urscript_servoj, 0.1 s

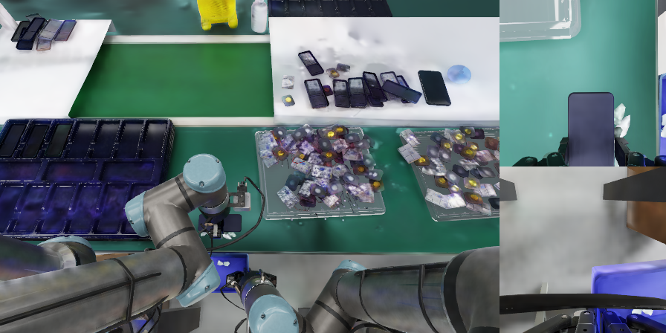R joints 140 -75 159 -195 -99 50, 146 7 -14, 34 16 -93, 0 99 17, 7. L joints 32 -88 143 -144 -92 -148, 281 86 15, -4 0 -100, -100 1 4, 54. Camera 79 1 763, 46 0 -89, 0 -100 0
servoj([2.4370, -1.3014, 2.7812, -3.4008, -1.7354, 0.8766]) # right
rq_move(236) # right
servoj([0.5535, -1.5363, 2.4966, -2.5075, -1.6050, -2.5798]) # left
rq_move(99) # left

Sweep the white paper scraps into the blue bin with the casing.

rq_move(255) # right
servoj([0.5234, -1.5590, 2.5206, -2.5102, -1.6065, -2.6097]) # left
rq_move(97) # left
